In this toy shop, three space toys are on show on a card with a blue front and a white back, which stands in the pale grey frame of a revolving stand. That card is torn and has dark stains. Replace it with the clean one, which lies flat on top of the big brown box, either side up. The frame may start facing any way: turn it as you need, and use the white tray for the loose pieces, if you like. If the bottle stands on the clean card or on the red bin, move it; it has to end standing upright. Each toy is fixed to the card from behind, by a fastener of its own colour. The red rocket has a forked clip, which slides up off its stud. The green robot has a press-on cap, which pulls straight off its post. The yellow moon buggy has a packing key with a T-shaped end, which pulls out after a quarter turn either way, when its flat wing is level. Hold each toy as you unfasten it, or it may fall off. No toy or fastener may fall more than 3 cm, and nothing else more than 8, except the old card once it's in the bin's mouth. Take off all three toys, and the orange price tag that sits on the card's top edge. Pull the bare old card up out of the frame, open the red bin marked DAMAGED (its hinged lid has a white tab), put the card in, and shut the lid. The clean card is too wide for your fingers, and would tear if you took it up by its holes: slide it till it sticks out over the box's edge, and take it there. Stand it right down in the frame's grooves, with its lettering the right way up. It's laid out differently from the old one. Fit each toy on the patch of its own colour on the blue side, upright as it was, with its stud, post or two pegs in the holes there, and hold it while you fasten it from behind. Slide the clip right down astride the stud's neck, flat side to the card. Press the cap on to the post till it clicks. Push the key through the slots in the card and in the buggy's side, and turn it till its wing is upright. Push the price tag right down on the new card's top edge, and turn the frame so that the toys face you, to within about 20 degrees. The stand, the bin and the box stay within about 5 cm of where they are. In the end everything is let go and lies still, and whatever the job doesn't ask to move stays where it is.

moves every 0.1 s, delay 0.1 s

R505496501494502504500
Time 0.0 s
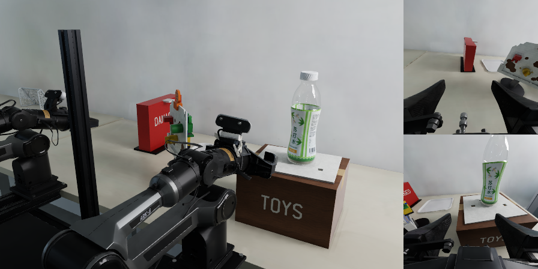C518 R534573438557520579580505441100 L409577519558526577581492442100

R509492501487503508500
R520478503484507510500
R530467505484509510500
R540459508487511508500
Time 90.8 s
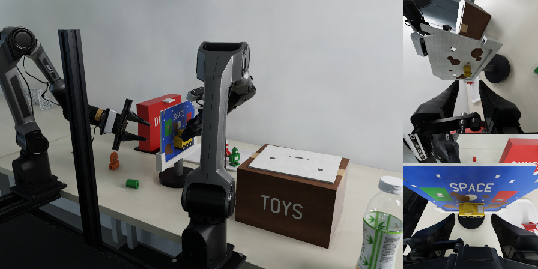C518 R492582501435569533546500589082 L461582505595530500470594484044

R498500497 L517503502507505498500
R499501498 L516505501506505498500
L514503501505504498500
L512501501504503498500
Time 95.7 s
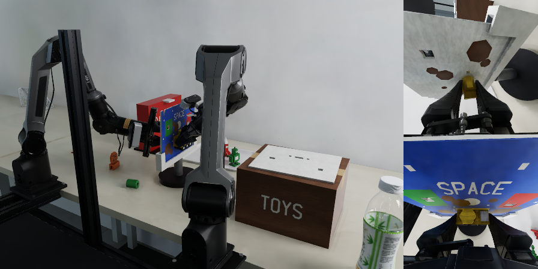C518 R486588503434568533546501589064 L481588507598521495479598501028

R500500500500500500493 L500500500500500500495
R501499501500501500493 L500500500500500500495
R500499501500501500495 L500500500500500500507
R500499501500500500506
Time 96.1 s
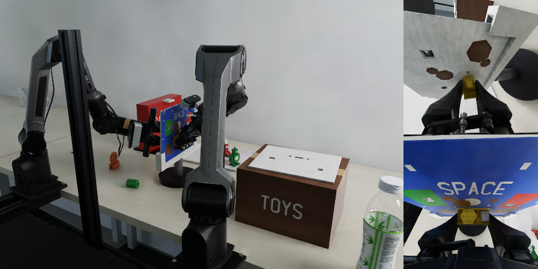C518 R486588503434568533546501589062 L481588507598521495479598501027

R501500501
R500500500
R500499500
hold
R500500501499500498500 L500500500493498500500
R499499501498500496500 L499500499487497500500
R499499501499500496500 L499500499482496501500
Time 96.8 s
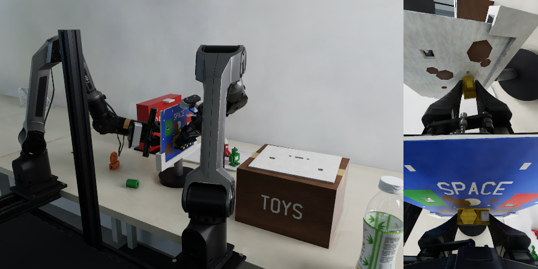C518 R486588503435569532546502589062 L481588507598521495479598499027

L500500499479496501500
L500500498478497501500
L500500498478497501500
L500500498478498502500
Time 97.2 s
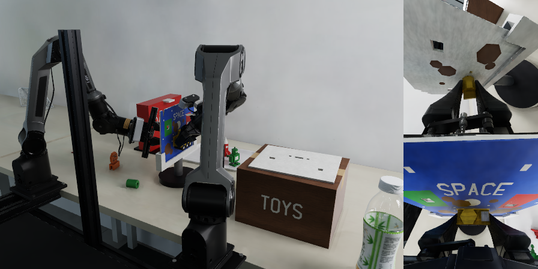C518 R486588503436570532546502589062 L481588507598521495478595478026

L500500498478499503500
L500500498479500504500
L500500497479500505507
L499500497480500506500
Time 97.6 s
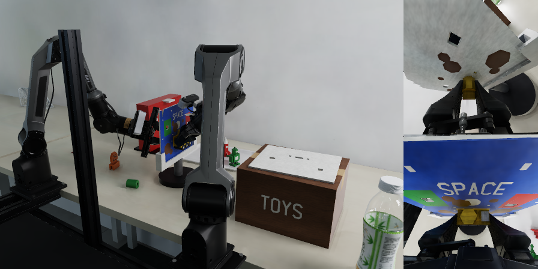C518 R486588503437571532546501589062 L481588507597523493477586455025

L499501497480500507500
L499501497480500508500
L499501496479501509500
L499501496479501510500
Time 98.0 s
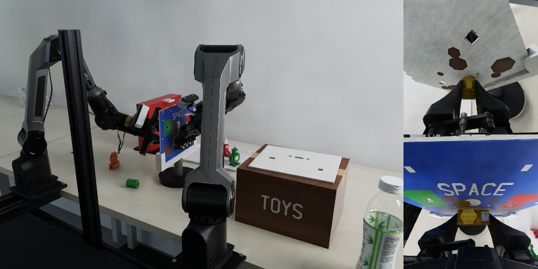C518 R486588503437571531546501589062 L481588507596527489472573438025

L499501496478500510500
L498501496479500511500
L498501495479501511500
L498501496479501511500
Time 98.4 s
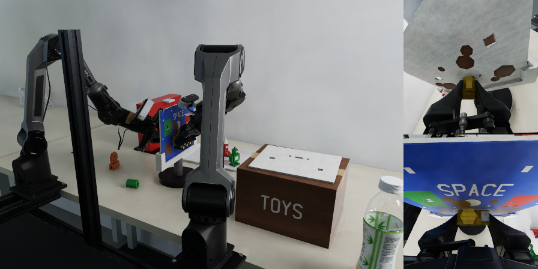C518 R486588503437571531546501589062 L481588507593533482466554423025

L498501496479501511500
L498501496479500511500
L498501496480500510500
L499501496480500510500
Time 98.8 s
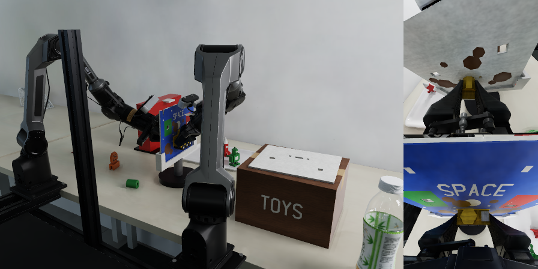C518 R486588503437571531546501589062 L481588506589539474461531413025

L499501497479500510500
L499501497479501510500
L499501497478501510500
L499500497485501507500
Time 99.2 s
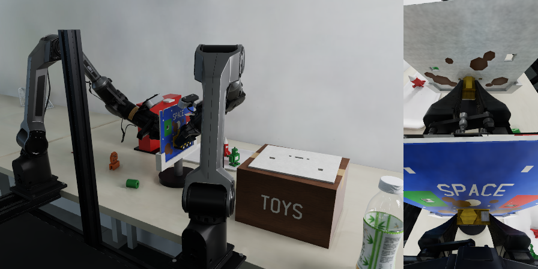C518 R486588503437571531546501589062 L481588506584542467460508409025

L499501497491501504500
L499501497496501501500
L499500497497501500500
L499500497
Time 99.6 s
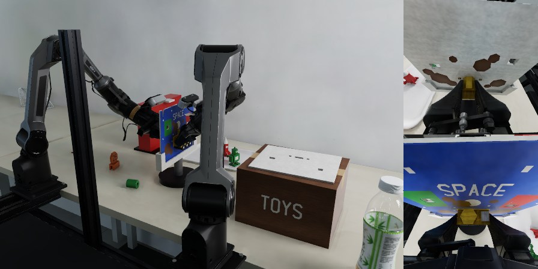C518 R486588503437571531546501589062 L481588506583542463460499408025

L499500497
L499501497
L499500497
L499500497
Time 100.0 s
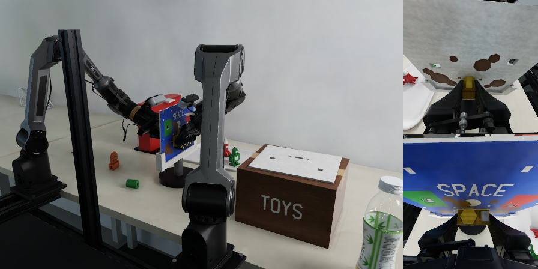C518 R486588503437571531545501589062 L481588506583542463460498408025

L499500497
L499500497
L499500498
L500500498
L500500498
L499500498
L500500498
L500500498
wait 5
L498502498501501499490
L497503498502502498490
L497503498502502498490
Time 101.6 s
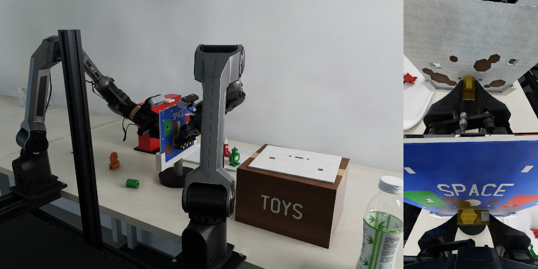C518 R486588503437571531545501589062 L480588506583541462460497409024

L497503498
L499503502
L499503502
L499503502
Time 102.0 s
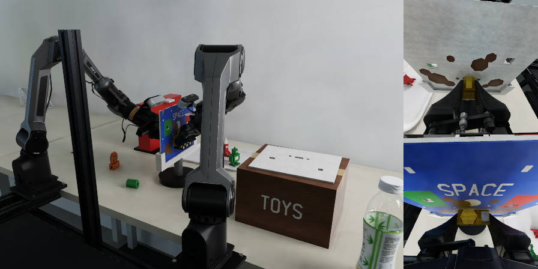C518 R486588503437571531545501589062 L480588505583540461458498409024

L499502502
L499502502
L499502501
L499502501
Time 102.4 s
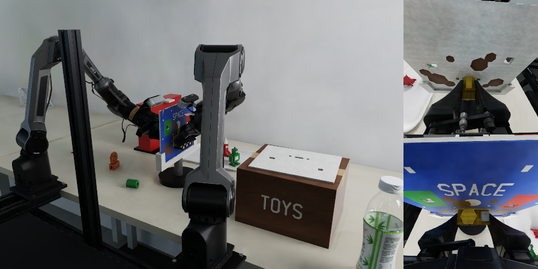C518 R486588503437571531545501589062 L480588505583540461458499409024

L499502502
L499502501
L499502501
L499502501
L499502501
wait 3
L500500503
L500498504
L500498505
L501498505
L500498504
L499498503
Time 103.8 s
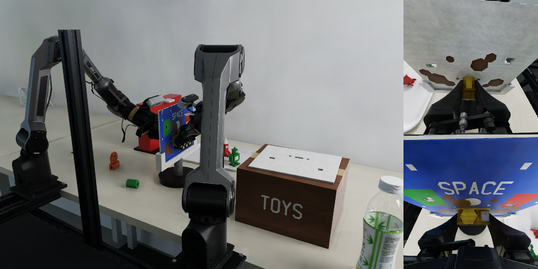C518 R486588503437571531545501589062 L480588505583540461458499409024

L499498502
L498498501
L497498502
L497498502
L497498503
L497498504
L497498505
L500500500
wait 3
L501500502
L503500503
L503500503
L503500503
L503500503
L502500503
L502500503
L502500503
L502500502
L502500502
L502500502
L501500502
L501500502
L501500502
hold
hold
L500498501
